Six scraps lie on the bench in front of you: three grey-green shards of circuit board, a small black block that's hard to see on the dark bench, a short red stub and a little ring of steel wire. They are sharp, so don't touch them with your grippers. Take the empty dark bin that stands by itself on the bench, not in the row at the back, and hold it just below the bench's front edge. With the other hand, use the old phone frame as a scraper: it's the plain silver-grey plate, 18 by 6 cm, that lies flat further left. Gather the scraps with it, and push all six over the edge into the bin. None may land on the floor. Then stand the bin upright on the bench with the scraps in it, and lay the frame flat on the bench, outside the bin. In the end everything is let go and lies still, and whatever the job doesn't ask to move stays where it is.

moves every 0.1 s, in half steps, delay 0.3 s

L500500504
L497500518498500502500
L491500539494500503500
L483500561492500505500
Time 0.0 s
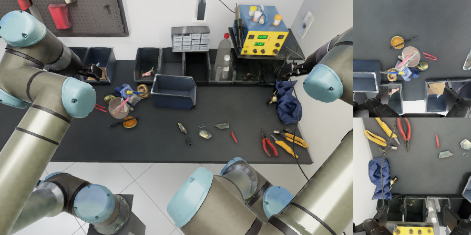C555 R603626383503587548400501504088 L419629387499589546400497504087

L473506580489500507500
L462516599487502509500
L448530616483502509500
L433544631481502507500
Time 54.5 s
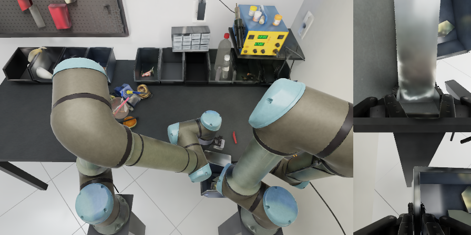C555 R587748331499595469400500504010 L526730358494600503474501403055

L501486508
L501488508
L502488506
L502488506
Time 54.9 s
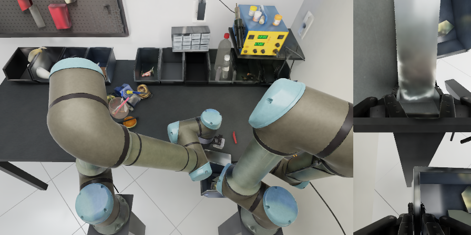C555 R587748331499595469400500504010 L526728359494600503474501403055

L502488506
L502490506
L502492504
L502492504
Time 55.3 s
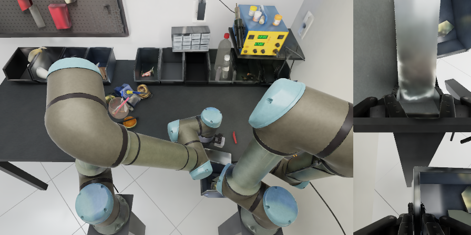C555 R587748331499595469400500504010 L526727360494600503474501403055

L502490504
L500490506
L502490506
L502492506
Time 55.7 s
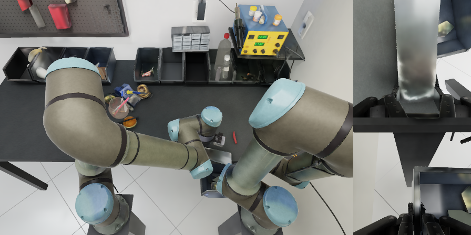C555 R587748331499595469400500504010 L526726360494600503474501403055

L502492504
L500492504
L500490506
L502490506
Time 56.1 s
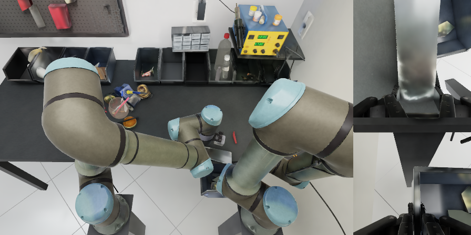C555 R587748331499595469400500504010 L526725360494600503474501403055

L502492504
L502494502
L500496502
hold
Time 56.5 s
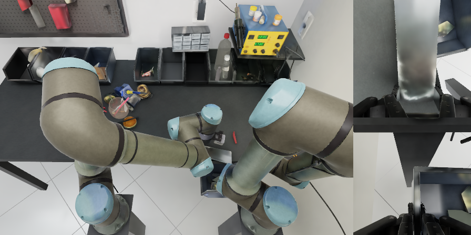C555 R587748331499595469400500504010 L526724361494600502474501403055

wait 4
L511498509500502500490
L539494535500506500490
L574492574500510500490
L601492611500514500490
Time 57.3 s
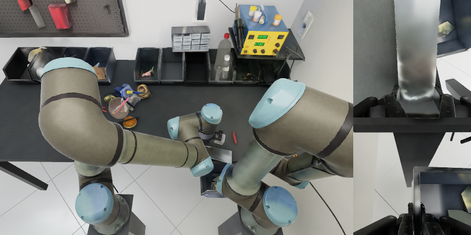C555 R587748331499595469400500504010 L526723361495600503474501404055

L613496638500518500490
L612504654500520500490
L597512660500520502490
L576516649500518502490
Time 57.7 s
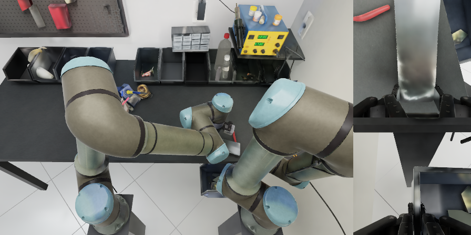C555 R587748331499595469400500504010 L540721376496600503467502406055

L552518621500514502490
L530516577500508500490
L511512533
L503506508
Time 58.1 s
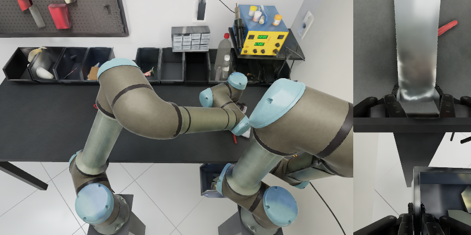C555 R587748331499595469400500504010 L558723407496600504455502411055

L500504500
hold
L498504498
L500504498
